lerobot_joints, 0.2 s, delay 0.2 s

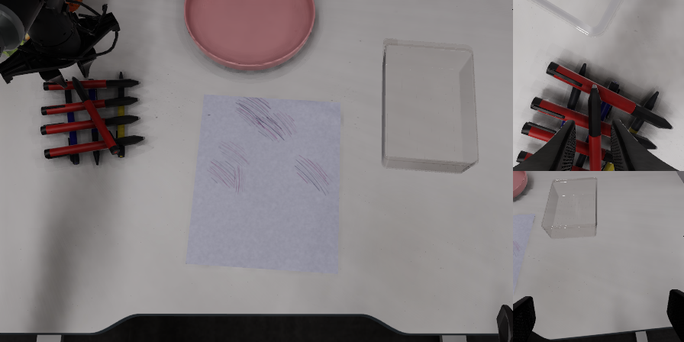R joints 2 0 -26 -2 68 6, 98 -312 210, 80 -1 -60, -5 -100 -6, 100. L joints -5 130 -107 3 70 -40, 465 258 78, 5 5 -100, 52 -85 -2, 26. Camera -2 -4 864, 37 0 -93, 1 -100 0
{"right_j1.pos": 2.2, "right_j2.pos": -0.4, "right_j3.pos": -25.7, "right_j4.pos": -2.3, "right_j5.pos": 67.8, "right_j6.pos": 5.5, "right_grip.pos": 100, "left_j1.pos": -5.0, "left_j2.pos": 129.8, "left_j3.pos": -107.3, "left_j4.pos": 3.2, "left_j5.pos": 69.6, "left_j6.pos": -40.0, "left_grip.pos": 26}

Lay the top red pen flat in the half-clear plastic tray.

{"right_j1.pos": 2.2, "right_j2.pos": -0.4, "right_j3.pos": -25.7, "right_j4.pos": -2.3, "right_j5.pos": 67.8, "right_j6.pos": 5.5, "right_grip.pos": 100, "left_j1.pos": -5.5, "left_j2.pos": 130.2, "left_j3.pos": -102.9, "left_j4.pos": 4.4, "left_j5.pos": 64.6, "left_j6.pos": -42.2, "left_grip.pos": 25}
